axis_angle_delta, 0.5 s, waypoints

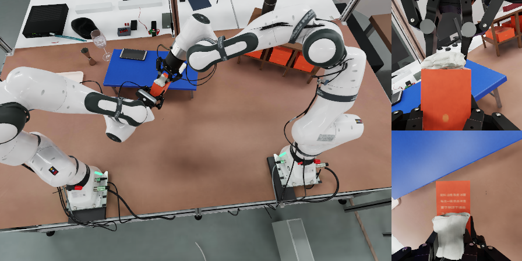R 374 97 285, -8 54 -84, -57 -71 -41, 37. L 363 126 227, 82 -50 -27, -57 -75 -35, 50. Camera -320 -10 1136, 43 -3 -90, -10 -99 -2

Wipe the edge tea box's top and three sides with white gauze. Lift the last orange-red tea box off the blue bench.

right position: -5.0 0.5 2.5; rotation: -0.99 -0.09 0.09 2.0; gripper: 0.0
left position: 0.2 0.0 0.0; rotation: -0.73 -0.34 0.59 0.6; gripper: 1.1
